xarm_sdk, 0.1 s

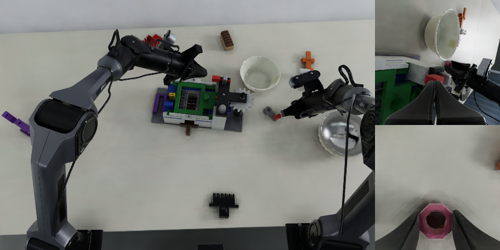R 379 -334 19, 32 9 -94, 27 -96 0, 33. L 441 -35 144, 10 -81 -58, 8 -57 82, 0. Camera -17 -1 830, 40 1 -92, -2 -100 -2
right.set_servo_cartesian([378.6, -333.9, 19.1, 179.9, -19.7, 16.0])
right.set_gripper_position(286)
left.set_servo_cartesian([441.2, -35.0, 143.7, 125.1, 0.4, 7.1])
left.set_gripper_position(0)

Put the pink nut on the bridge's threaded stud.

right.set_servo_cartesian([378.7, -334.2, 35.3, 179.9, -19.7, 16.0])
right.set_gripper_position(0)
left.set_servo_cartesian([441.3, -35.3, 143.9, 125.1, 0.3, 7.1])
